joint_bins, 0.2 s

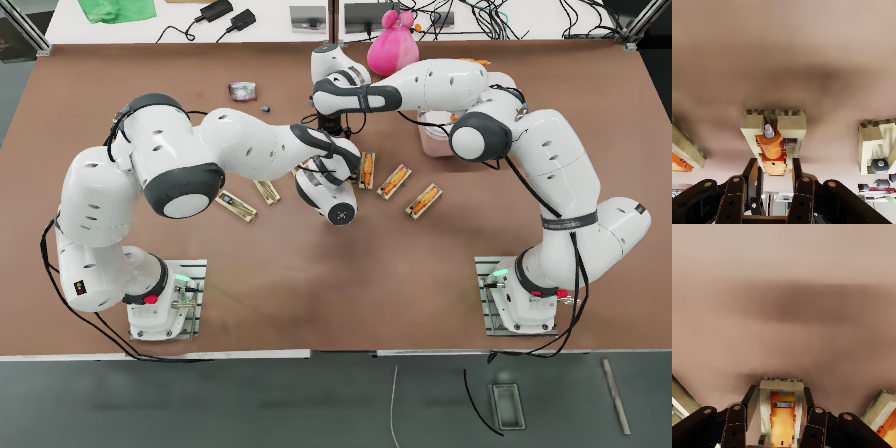R joints 34 62 20 -60 -6 106 45, 450 21 21, -32 -3 -95, 7 -100 0, 45. L joints -69 36 4 -115 82 136 38, 384 16 33, 76 4 -64, -6 100 -1, 36. Camera -233 21 1052, 38 -1 -93, -2 -100 0

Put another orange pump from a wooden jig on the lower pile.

128 128 128 128 128 128 128 13 128 129 128 129 128 128 127 109
